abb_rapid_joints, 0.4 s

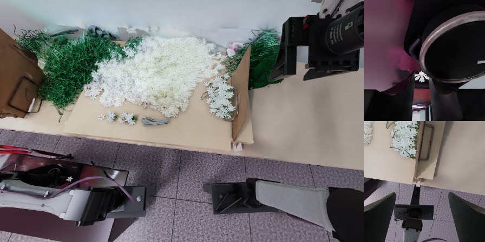R joints -10 86 111 -87 -6 -11, 279 -271 319, 48 1 -88, 3 -100 0, 87. L joints 81 173 110 -28 1 -19, 79 633 -274, 1 -2 -100, 98 17 0, 22. Camera 52 2 564, 41 -3 -91, -3 -100 2
T_ROB_R: MoveAbsJ [-10.5,85.9,110.7,-86.8,-5.6,-10.6], vmax, fine, tool0;
T_ROB_R: g_MoveTo 87.0;
T_ROB_L: MoveAbsJ [80.5,173.2,110.4,-28.1,0.6,-19.3], vmax, fine, tool0;
T_ROB_L: g_MoveTo 22.0;

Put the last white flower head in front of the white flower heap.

T_ROB_L: MoveAbsJ [78.8,154.5,95.3,-32.3,0.5,-19.3], vmax, fine, tool0;
T_ROB_L: g_MoveTo 15.2;
